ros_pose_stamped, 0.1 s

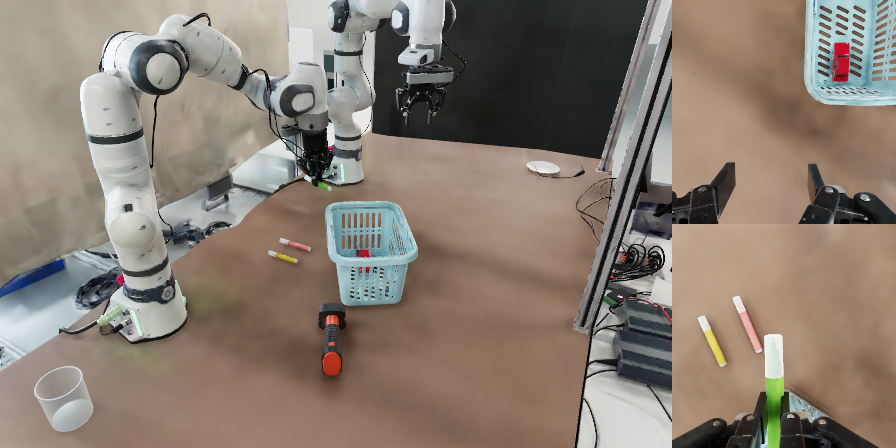R 178 -3 243, 3 3 -100, 34 94 4, 14. L 427 169 422, 0 0 -100, -82 -57 0, 63. Camera 882 -1126 857, -43 75 -50, 87 49 0
right_pose: {position: {x: 0.1785, y: -0.0033, z: 0.2426}, orientation: {x: 0.174, y: 0.984, z: 0.017, w: 0.013}}
right_gripper: {position: 0.0142}
left_pose: {position: {x: 0.4267, y: 0.1689, z: 0.4216}, orientation: {x: -0.885, y: 0.466, z: 0.001, w: 0.001}}
left_gripper: {position: 0.0628}

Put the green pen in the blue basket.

right_pose: {position: {x: 0.2106, y: -0.0220, z: 0.2398}, orientation: {x: 0.224, y: 0.974, z: 0.036, w: 0.007}}
right_gripper: {position: 0.0002}
left_pose: {position: {x: 0.4268, y: 0.1688, z: 0.4217}, orientation: {x: -0.885, y: 0.466, z: 0.001, w: 0.001}}
left_gripper: {position: 0.0625}
